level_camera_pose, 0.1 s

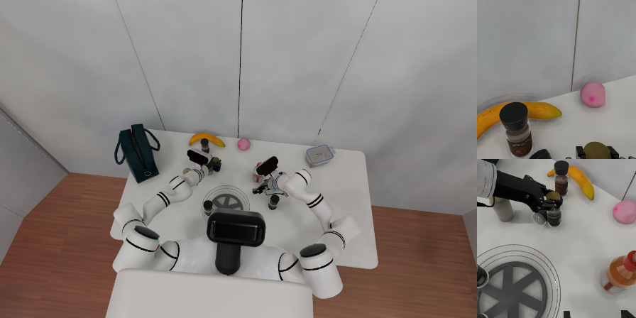R 124 1150 527, -29 89 35, 77 0 64, 64. L -79 1209 681, 37 61 70, 89 -1 -46, 29. Camera 1312, 2 87 50, 100 -2 0
R531788382471589535577500564064 L480802420537561570589499454029

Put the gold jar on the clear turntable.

R531787382470589535577500564064 L480802420537561570589499454000
